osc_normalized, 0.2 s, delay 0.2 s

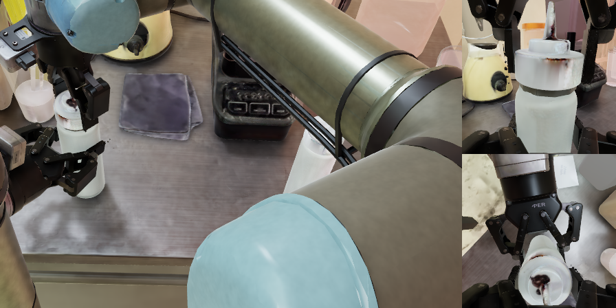R 533 135 196, 0 0 -100, 72 69 0, 60. L 539 131 122, 78 -57 -25, -59 -81 0, 59. Camera -3 0 801, 61 -11 -79, -3 -99 12

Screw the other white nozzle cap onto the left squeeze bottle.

[0.000, 0.000, -0.004, 0.000, 0.000, 0.000, 0.54, 0.000, 0.000, 0.000, 0.000, 0.000, 0.000, 0.54]
